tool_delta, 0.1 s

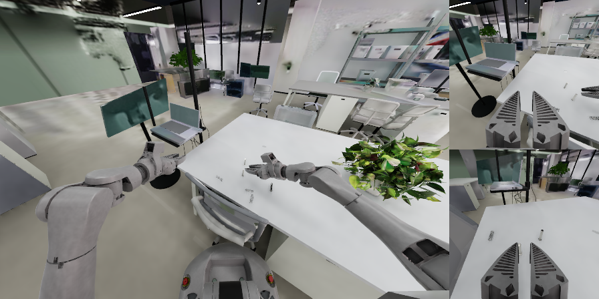R 152 580 540, -52 58 63, 77 0 64, 30. L -220 420 472, 21 47 86, 97 0 -23, 33. Base. Camera 666, 0 62 78, 100 0 0

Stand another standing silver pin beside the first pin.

R491490494503502498501 L500500500500500500499
